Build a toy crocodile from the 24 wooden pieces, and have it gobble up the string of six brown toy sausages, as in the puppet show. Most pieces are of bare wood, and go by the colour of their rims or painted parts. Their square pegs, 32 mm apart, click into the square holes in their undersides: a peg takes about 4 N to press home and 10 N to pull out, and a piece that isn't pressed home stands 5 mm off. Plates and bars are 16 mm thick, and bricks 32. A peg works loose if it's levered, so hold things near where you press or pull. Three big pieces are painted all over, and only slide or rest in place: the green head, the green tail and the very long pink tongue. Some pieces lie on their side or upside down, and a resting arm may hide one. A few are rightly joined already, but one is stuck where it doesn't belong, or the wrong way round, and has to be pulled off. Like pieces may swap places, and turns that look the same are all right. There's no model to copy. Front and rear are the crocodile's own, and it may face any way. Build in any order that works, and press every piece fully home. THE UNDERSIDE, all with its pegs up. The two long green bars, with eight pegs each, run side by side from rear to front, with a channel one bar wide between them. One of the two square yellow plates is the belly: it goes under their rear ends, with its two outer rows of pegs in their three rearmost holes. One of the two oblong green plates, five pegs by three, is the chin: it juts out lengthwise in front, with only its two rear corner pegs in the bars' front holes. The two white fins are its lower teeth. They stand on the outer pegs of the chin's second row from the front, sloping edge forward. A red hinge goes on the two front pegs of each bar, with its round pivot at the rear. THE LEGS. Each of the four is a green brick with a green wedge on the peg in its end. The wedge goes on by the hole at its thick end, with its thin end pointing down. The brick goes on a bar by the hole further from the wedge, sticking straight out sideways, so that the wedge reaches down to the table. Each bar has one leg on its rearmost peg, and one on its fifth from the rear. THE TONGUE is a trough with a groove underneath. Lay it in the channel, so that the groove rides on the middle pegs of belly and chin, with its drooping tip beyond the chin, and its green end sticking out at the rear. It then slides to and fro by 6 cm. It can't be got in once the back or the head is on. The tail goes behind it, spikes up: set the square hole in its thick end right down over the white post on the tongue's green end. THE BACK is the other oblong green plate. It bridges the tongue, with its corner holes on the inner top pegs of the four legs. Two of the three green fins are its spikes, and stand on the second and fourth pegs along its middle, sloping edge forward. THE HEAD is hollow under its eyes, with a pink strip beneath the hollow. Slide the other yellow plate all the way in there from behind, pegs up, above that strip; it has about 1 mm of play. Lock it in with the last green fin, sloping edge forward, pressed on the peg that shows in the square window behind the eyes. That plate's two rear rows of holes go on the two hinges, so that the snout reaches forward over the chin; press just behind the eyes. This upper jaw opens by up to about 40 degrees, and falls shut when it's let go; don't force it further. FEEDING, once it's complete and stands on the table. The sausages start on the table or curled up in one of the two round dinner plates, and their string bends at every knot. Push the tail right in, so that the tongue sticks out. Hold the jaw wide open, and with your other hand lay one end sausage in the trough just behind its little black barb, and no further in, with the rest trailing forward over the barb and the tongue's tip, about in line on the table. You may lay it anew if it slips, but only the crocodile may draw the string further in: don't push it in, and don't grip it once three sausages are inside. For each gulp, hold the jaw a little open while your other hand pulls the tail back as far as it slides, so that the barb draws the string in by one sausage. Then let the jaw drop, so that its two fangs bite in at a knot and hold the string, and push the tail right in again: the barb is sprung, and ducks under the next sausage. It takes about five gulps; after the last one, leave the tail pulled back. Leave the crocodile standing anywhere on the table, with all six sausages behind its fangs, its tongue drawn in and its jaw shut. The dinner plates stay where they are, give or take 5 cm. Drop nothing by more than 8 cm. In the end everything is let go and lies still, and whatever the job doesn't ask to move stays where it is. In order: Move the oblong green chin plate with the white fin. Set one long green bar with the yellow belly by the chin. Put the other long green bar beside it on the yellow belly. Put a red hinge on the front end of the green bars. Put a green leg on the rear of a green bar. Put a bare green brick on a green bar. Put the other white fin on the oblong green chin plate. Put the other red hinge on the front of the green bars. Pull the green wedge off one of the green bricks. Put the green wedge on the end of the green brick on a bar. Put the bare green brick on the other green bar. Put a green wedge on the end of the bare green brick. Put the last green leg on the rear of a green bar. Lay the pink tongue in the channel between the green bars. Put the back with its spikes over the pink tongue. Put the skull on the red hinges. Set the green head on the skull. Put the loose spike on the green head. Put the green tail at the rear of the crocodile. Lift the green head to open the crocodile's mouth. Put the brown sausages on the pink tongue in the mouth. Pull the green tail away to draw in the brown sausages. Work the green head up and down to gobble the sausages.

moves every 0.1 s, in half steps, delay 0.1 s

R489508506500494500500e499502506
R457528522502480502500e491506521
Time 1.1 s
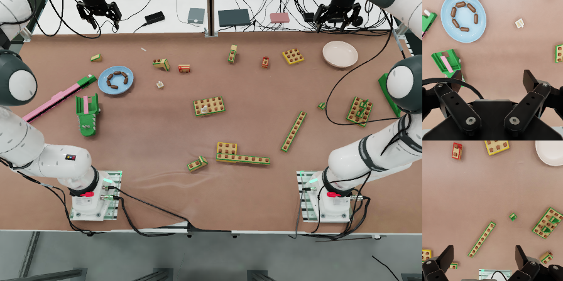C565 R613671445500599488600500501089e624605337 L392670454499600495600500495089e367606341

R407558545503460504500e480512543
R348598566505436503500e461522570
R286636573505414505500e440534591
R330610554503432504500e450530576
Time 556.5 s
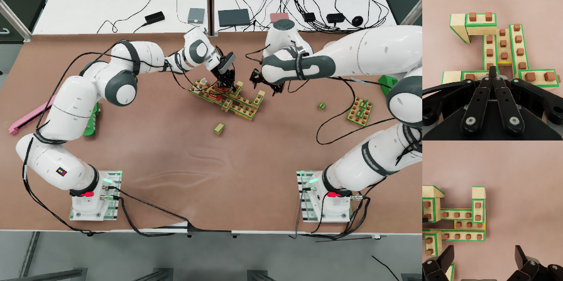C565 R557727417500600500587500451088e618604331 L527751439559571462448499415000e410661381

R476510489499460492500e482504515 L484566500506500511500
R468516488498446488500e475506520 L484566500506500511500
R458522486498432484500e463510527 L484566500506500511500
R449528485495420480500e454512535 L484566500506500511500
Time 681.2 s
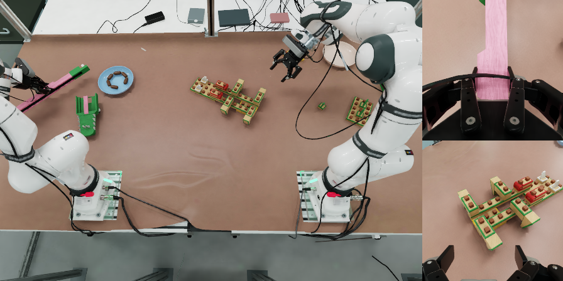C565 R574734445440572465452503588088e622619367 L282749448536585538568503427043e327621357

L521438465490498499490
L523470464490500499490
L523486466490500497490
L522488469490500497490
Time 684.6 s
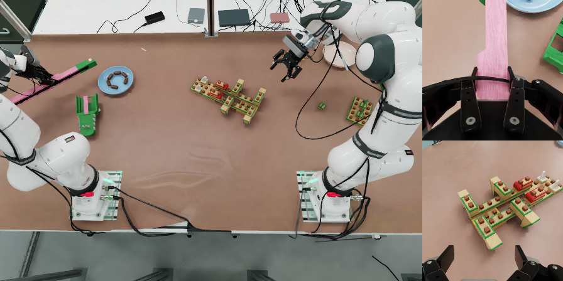C565 R574734445440572465452503588088e622619367 L301742455536589529558503418043e338616357

L725490589501536520490e586488520
L753486577501540522490e594484511
L779482557505544523490e601482500
L697482524504530516490e573482490
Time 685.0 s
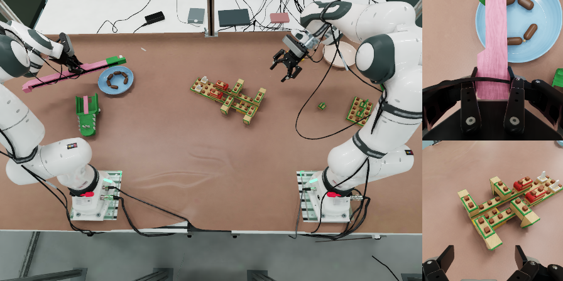C565 R574734445440572465452503588088e622619367 L339741473532592522537509408043e350616362

L709476509508532515490e574480477
L729470490510536517490e576478467
L779464474515544518490e589476459
L718466469512530512490e569476458
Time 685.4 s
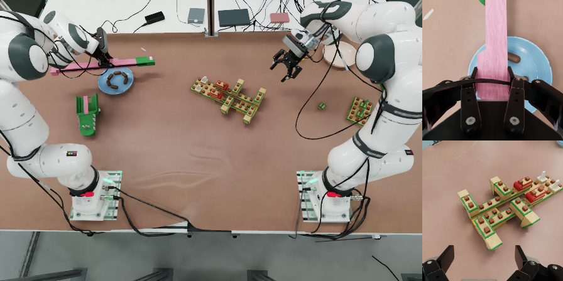C565 R574734445440572465452503588088e622619367 L376740478529593521516517403043e363616363

L739464450514534510490e570476452
L744462427516538510490e565478444
L773456403520544509490e568476436
L700462415515530506490e546478443
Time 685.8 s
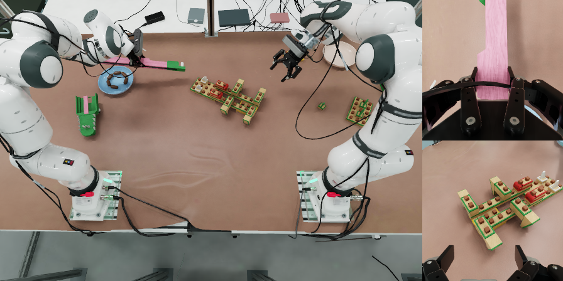C565 R574734445440572465452503588088e622619367 L419736472529593522493525404043e375615359

L705460394516532502490e544478439
L699458377518534501490e537478434
L713454352520538499490e536478428
L718450332518538497490e534478425
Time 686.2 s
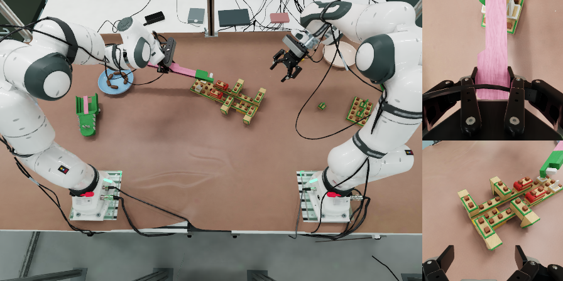C565 R574734445440572465452503588088e622619367 L457731457534591525473534410043e385614353

L697452324518536495490e526480426
L658454336516532496490e515480433
L612460361512526496490e504482443
L568468393510518497490e495482452
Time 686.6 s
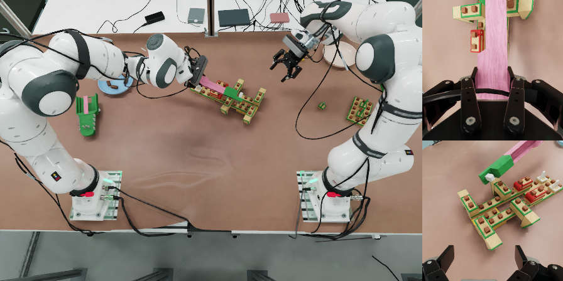C565 R574734445440572465452503588088e622619367 L491726431542588524457542420043e391613345

L529474431506510497490e487484465
L497480466e482486474
L478484487
L471486494
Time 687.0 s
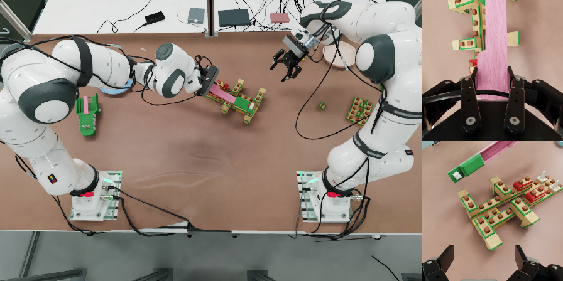C565 R574734445440572465452503588088e622619367 L498725423544587523453544424043e393612342

L471486494
L474486490
L478486489
L484488490
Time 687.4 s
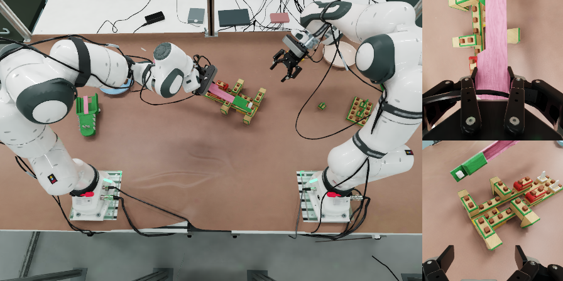C565 R574734445440572465452503588088e622619367 L495724423544587524453545424043e392612341

L493494493
hold
L502504502
L505506503
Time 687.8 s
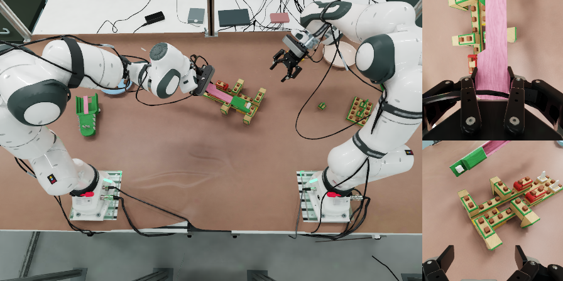C565 R574734445440572465452503588088e622619367 L494722421544587524454545424043e390610340

L505504505
L505504505
L505504505
L505504505
L507504505
L507504505
L507504505
L507504505
L507502505
L507500503
L505498503
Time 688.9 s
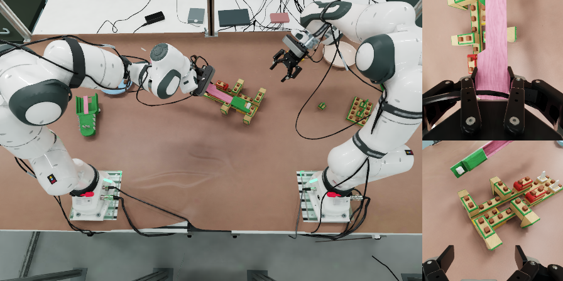C565 R574734445440572465452503588088e622619367 L494723422544587524454545424043e390611340

hold
hold
hold
hold
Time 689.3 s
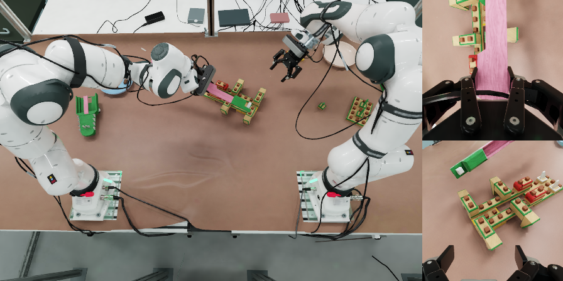C565 R574734445440572465452503588088e622619367 L495723422544586524454545424043e391611340

R494498499498504500500e500500500
R477496495490508501500e496502503
R450494491480518503500e491504505
R419490483468526503500e483508510
R391484475456532502500e473512512
R370478468444536502500e468514515
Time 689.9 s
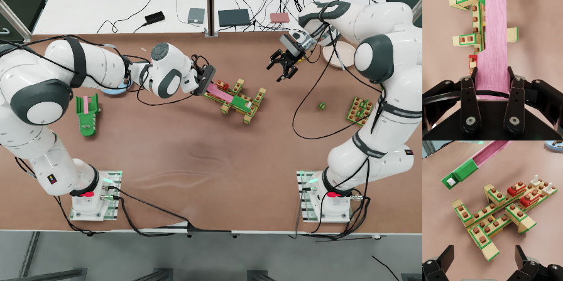C565 R565733444434566465462511592088e621620368 L495723422544586524454545424043e391611340

R355472464436540501500e462518518
R349470461429540500500e460520518
R350466457423538499500e458522518
R354464454421536497500e458522516
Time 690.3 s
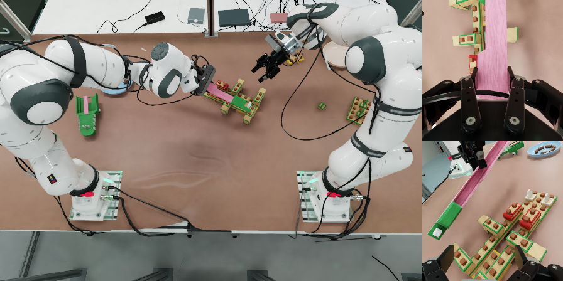C565 R542728439424552460481541589088e615622370 L495723422544586524454545424043e391611340

R362462455421532495500e458522516
R372462456423528495500e462522514
R387462459428522494500e463520511
R406466463437518495500e469518508
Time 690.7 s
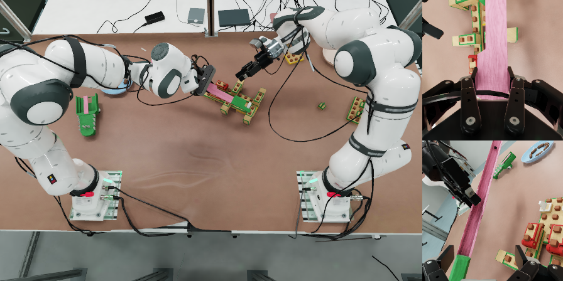C565 R520723432418536456495572569088e609625372 L495723422544587524454545424043e391611340

R427472470449512495500e475514508
R452480478463508495500e482510505
R476486485477504497500e490506503
R491490491486500498500
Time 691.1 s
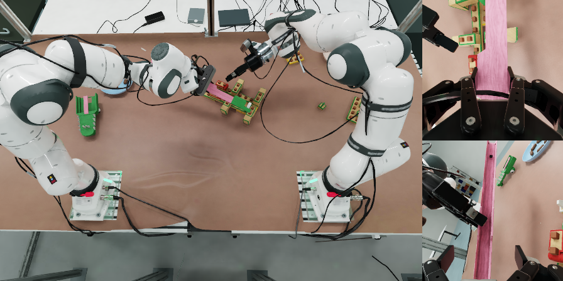C565 R511720429415529455499584554088e606627373 L495723422544587524454545424043e391611340

R497492494490500497500
R499492494492500499500
R499492494492500499500
R499494494492500499500
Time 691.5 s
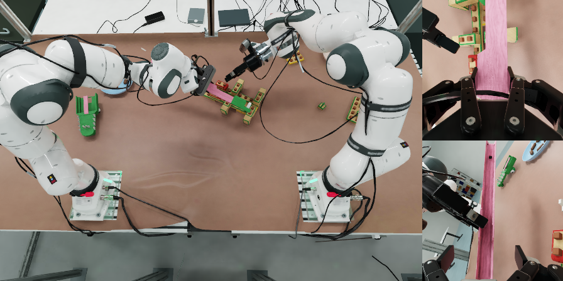C565 R511720429415528455499585553088e606627373 L495723422544587524454545424043e391611340

R501494494494498499500
R502496498
hold
hold
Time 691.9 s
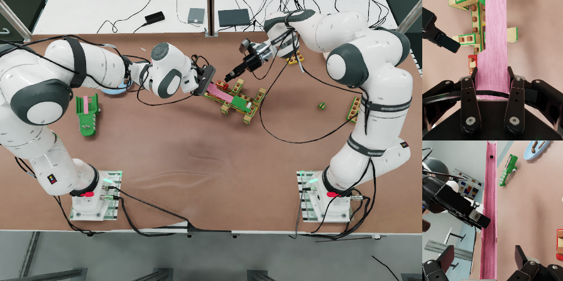C565 R511719428416527454499586551088e606627373 L495723422544587524454545424043e391611340

hold
hold
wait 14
R484514488498502500467
R473522480496502503467
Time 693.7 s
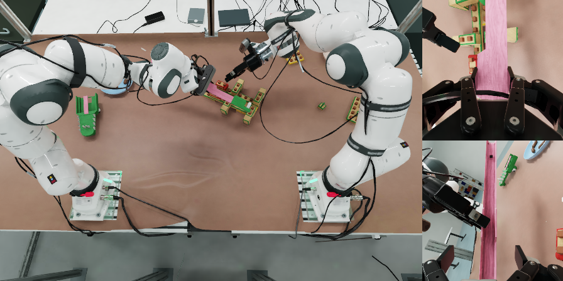C565 R511719428416527453499586550087e605628373 L494723422544587524454545423043e390611340

R469524478494504503469
R463522479496504503484
R462516485499506504500
R462508491499508504500
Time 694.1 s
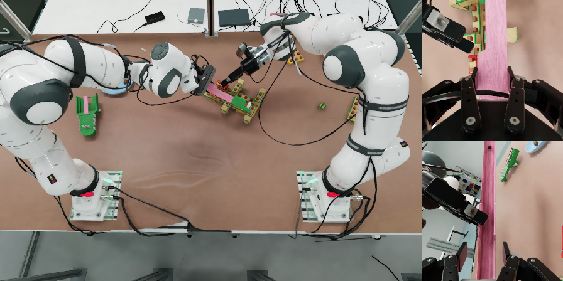C565 R507723424417526450499588548055e604629374 L494723422544587524454545423043e390611340

R463504497501510504500
R468502503501512504500
R470502502501512504500
R470502502501512504500
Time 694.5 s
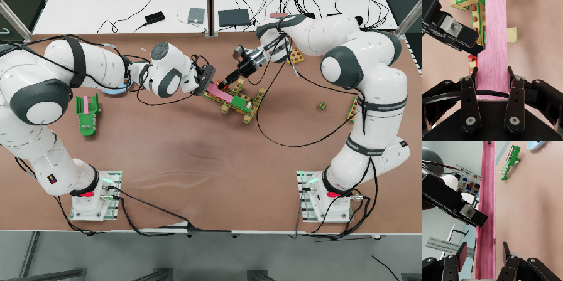C565 R504724422418526450499587548055e602629374 L494723422544587524454545423043e390611340

R470504500499510504500
R471504498499510504500
R476502501499510504500
R479502505501512504500
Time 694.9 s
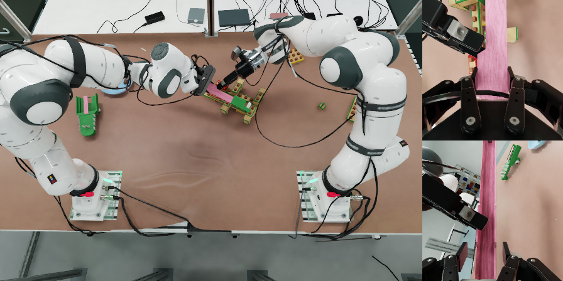C565 R502724421418526449498588548055e602629373 L494723422544587524454545423043e390611340

R483500508501512504500
R485498510501512506500
R485498508501512506500
R487498508501512506500
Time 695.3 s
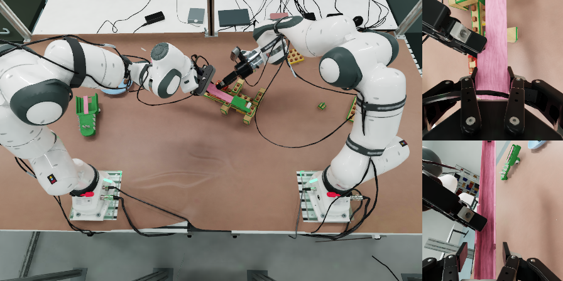C565 R501724421417526451499588548055e601629373 L494723422544587524454545423043e390611340

R490500503501508504460
R496500501501504504460
R500496500500502502460
R502496502500502502463
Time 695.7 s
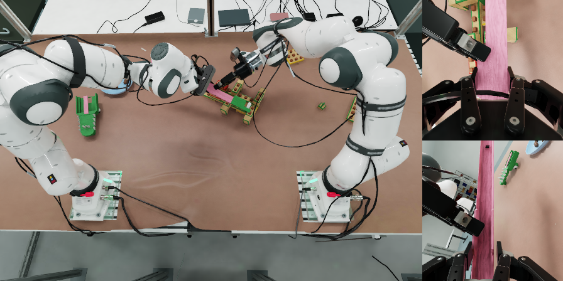C565 R499725422415524453499588548032e601629373 L494723422544587524454544423043e390611340

R505496503500502500469
R505496503500502500469 L504498499
R505496503500500500469 L504498499
R505496503 L504498499
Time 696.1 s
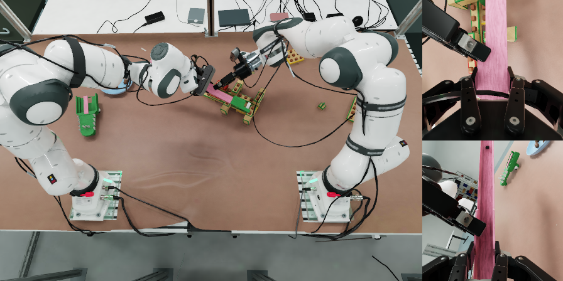C565 R499725422415524453499588548031e601629373 L494723422544587524454544423043e390611340

R505496503 L504498499
R505496503
R505498503
R504498501
R504498501
R504500501
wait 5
L502502498500500500514
L502502498500500500511
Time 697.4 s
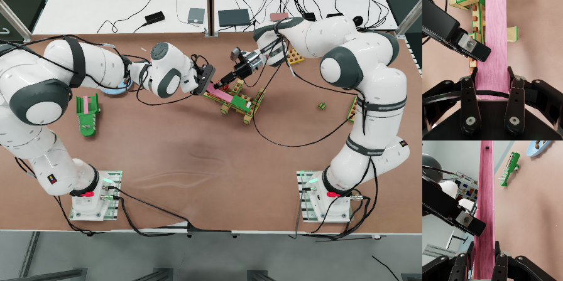C565 R500724422415524454498588548031e602629373 L494722422544586524454545423043e390611340

L502502498500500500511
L502502498500500500507
R497500492 L497504505
R492498489 L493506505
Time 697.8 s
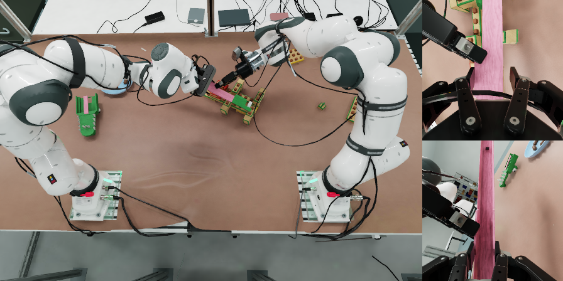C565 R501724423414524455499588548031e602629374 L495722422545586524454545424054e390611340

R492498489 L493506505
R493498491 L493506505
R493498491 L493506505
R495498493 L493506505
R497498494 L495504505
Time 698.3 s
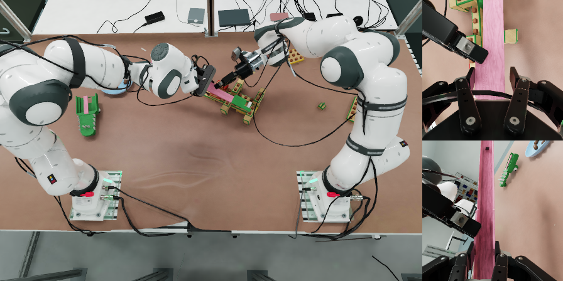C565 R500724422415524454499588548031e602629373 L495722422544586524454545424054e390611340

L492490499
L487476494
L478454487
L467434478
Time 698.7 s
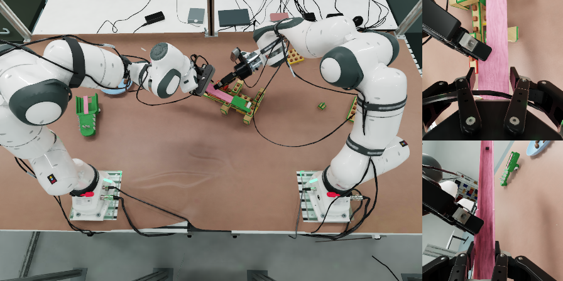C565 R500724422415524454499588548031e602629373 L494721422544586525454545423054e388610339

R503498504 L455402470500500502534
L449376465500500502534
L457400470500500502533
L468436476500502502521
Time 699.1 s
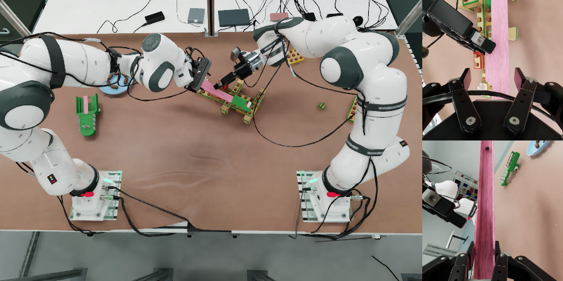C565 R500724422415524453499588548031e602629373 L489707420544586524455545423079e381607334

L479476483500502502509
L491502491
L497508494
L502504498
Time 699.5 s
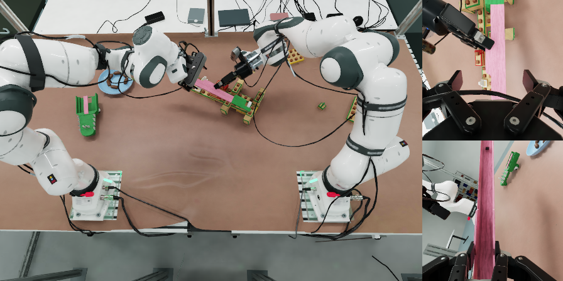C565 R500724422415524453499588548031e602629373 L486704418544587523454544423088e376605330

hold
L504498501
L502498502
L502498502
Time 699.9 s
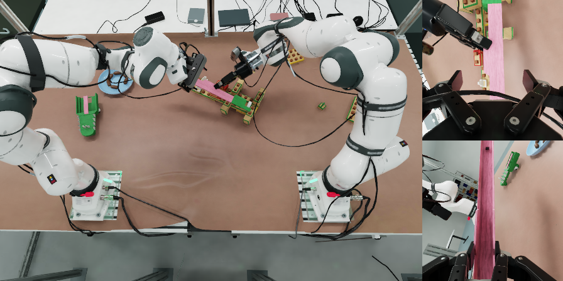C565 R500724422415524453499588548031e602629373 L486704418544587524453544424088e376605330

L503498504
L502498502
L502498502
L502498502
L502498502
L502498502
L502498502
L502498502
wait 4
R500506500502502498490e499496496
R506516499507504493490e501490490
R512534502514506484490e499480478
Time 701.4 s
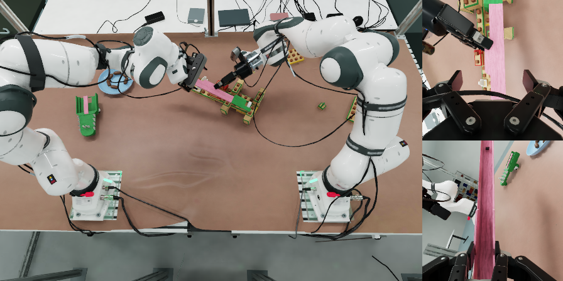C565 R500724422415525453499588548031e601629373 L487704418544587524454545424088e376605330

R525552503525510474490e501468464
R539560503533512465490e503454447
R557560502541514460490e507440432
R575554503546514457490e513432419
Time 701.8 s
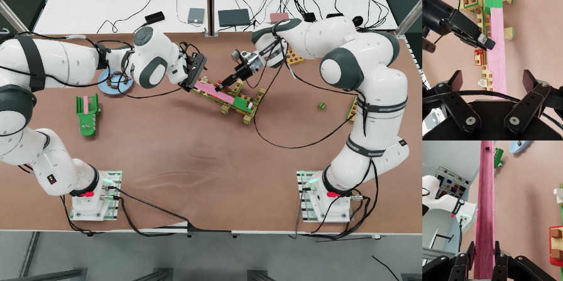C565 R503734425418543462515580558031e601626370 L487704418544587524454545424088e376605330

R592544507552514456490e518428413
R606534509556514456490e524430410
R613522512557512458490e527434409
R615508512555508460490e530440413
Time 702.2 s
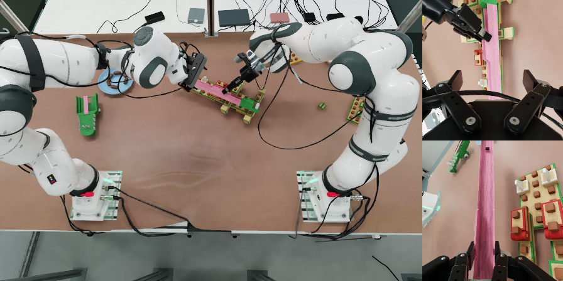C565 R515742430429568482537557573031e602619360 L487704418544587524454545424088e376605330

R611498511552506464490e531448419
R598490508544504469490e530456429
R583486504537502477490e528464439
R562486497528500484490e522474454
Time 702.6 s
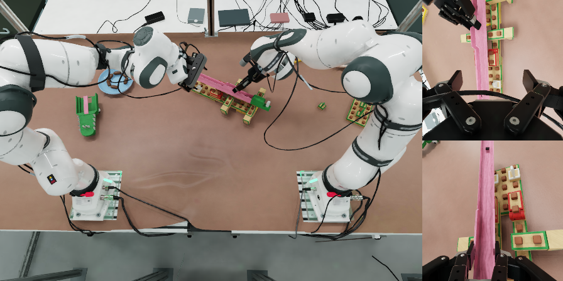C565 R528742433441581502548533581031e604613352 L487704418544587524454545424088e376605330

R544490494519498489490e518482467
R529494492511496494490
R521496493509496495490
R520498495508496497490
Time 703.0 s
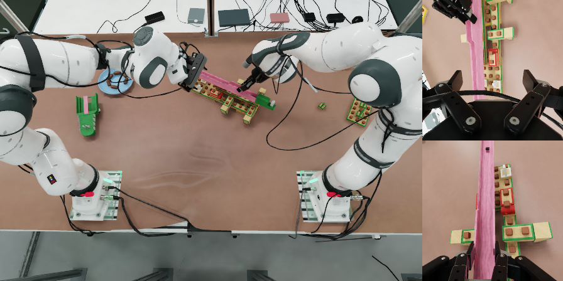C565 R531741433443582506549528583031e606611349 L487704418544587524454545424088e376605330

R518496495508496497490
R517496494508496497490
R515496494506498497490
R511494494
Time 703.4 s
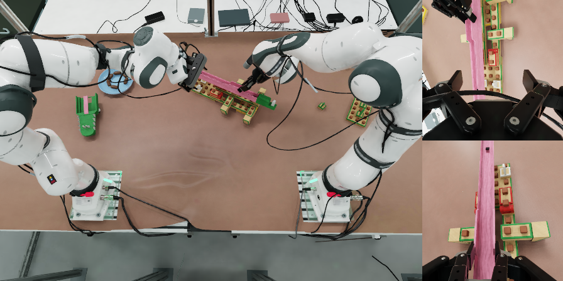C565 R533741433444583507548525584031e606611348 L487704418544587524454545424088e376605330

R505494495
R500496498
hold
hold
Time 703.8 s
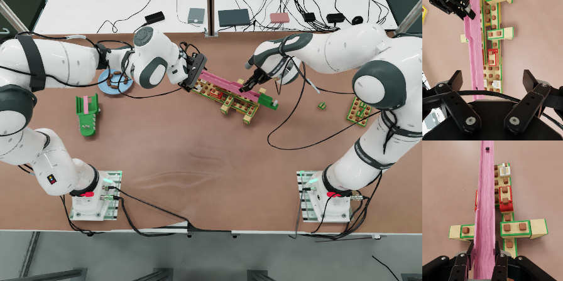C565 R534740432444583508548524584031e607610347 L487704418544587524454545424088e376605330

R498504500
R496504501
R496504501
R496504501
R498504502
R498504502
R500504502
R500504502
R498504502
R498504502
R498504502
R500504502
R498504502
R498502502
hold
R499498504
